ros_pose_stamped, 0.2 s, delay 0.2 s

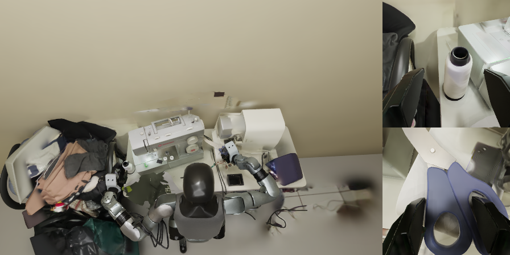R 297 -156 133, 58 31 -75, 48 -88 0, 48. L 172 412 139, 94 -4 -33, -3 -100 2, 60. Camera -132 46 1182, 49 0 -87, 3 -100 2
right_pose: {position: {x: 0.2970, y: -0.1561, z: 0.1332}, orientation: {x: -0.907, y: -0.230, z: -0.342, w: 0.086}}
right_gripper: {position: 0.0480}
left_pose: {position: {x: 0.1720, y: 0.4115, z: 0.1388}, orientation: {x: 0.816, y: -0.008, z: 0.578, w: 0.016}}
left_gripper: {position: 0.0599}

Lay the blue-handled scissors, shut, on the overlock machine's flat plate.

right_pose: {position: {x: 0.2992, y: -0.1590, z: 0.1341}, orientation: {x: -0.906, y: -0.226, z: -0.347, w: 0.084}}
right_gripper: {position: 0.0635}
left_pose: {position: {x: 0.1721, y: 0.4113, z: 0.1388}, orientation: {x: 0.816, y: -0.009, z: 0.577, w: 0.016}}
left_gripper: {position: 0.0607}
